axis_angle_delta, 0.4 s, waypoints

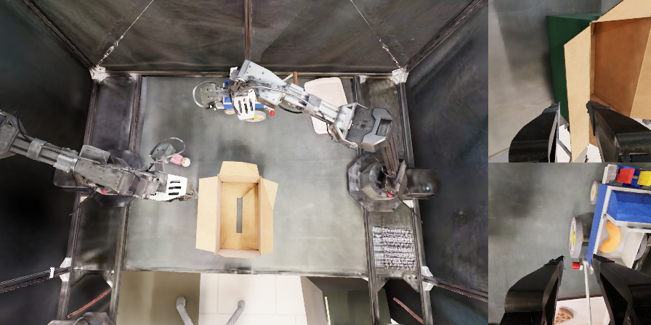R 209 12 199, 6 3 -100, 98 18 7, 25. L -74 159 206, -2 -51 -86, 0 -86 51, 26. Camera -144 -1 987, 21 1 -98, 2 -100 -1

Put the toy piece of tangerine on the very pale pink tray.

right position: 5.4 -1.8 -2.8; rotation: -0.09 0.34 -0.94 8.6; gripper: 2.6
left rotation: -0.10 0.30 0.95 0.1; gripper: 2.6
